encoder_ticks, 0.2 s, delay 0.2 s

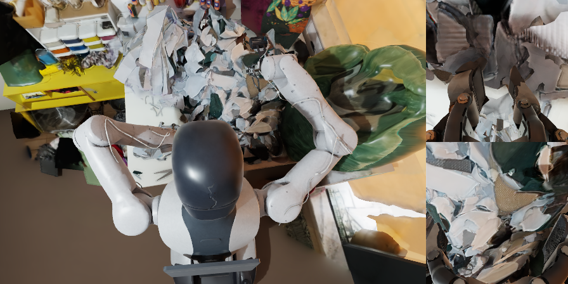R joints 30 -41 1 -88 1 33 76, 564 -249 364, 57 9 -81, 13 -99 -2, 121. L joints 146 66 -121 -117 8 16 -10, 391 75 57, 39 -40 -83, -92 -22 -32, 25. Camera -16 -18 1176, 30 -2 -95, -7 -100 -1
2386,1583,2064,1043,2064,2425,2909,121,3705,2797,675,711,2137,2236,1939,25

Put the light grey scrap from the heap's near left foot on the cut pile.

2386,1583,2064,1043,2064,2425,2909,121,3733,2813,669,739,2137,2239,1944,23
